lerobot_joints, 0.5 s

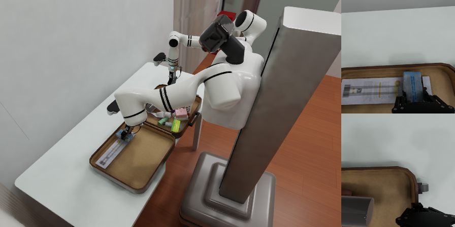R joints 37 100 -100 -68 39 93 24, 359 -265 51, 1 0 -100, -7 -100 0, 6. L joints -54 -82 158 84 -50 -50 -71, 409 190 57, 36 -3 -93, -9 -100 0, 39. Camera -72 711 894, 29 -64 -71, -91 -42 0
{"right_j1.pos": 36.6, "right_j2.pos": 100.2, "right_j3.pos": -99.9, "right_j4.pos": -68.0, "right_j5.pos": 39.4, "right_j6.pos": 92.8, "right_j7.pos": 23.7, "right_grip.pos": 10, "left_j1.pos": -54.4, "left_j2.pos": -81.5, "left_j3.pos": 157.8, "left_j4.pos": 84.2, "left_j5.pos": -49.5, "left_j6.pos": -50.1, "left_j7.pos": -70.5, "left_grip.pos": 62}

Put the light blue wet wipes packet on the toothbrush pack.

{"right_j1.pos": 36.6, "right_j2.pos": 100.2, "right_j3.pos": -99.9, "right_j4.pos": -68.0, "right_j5.pos": 39.4, "right_j6.pos": 92.8, "right_j7.pos": 23.7, "right_grip.pos": 0, "left_j1.pos": -52.8, "left_j2.pos": -83.2, "left_j3.pos": 156.4, "left_j4.pos": 82.6, "left_j5.pos": -48.3, "left_j6.pos": -50.0, "left_j7.pos": -68.9, "left_grip.pos": 80}
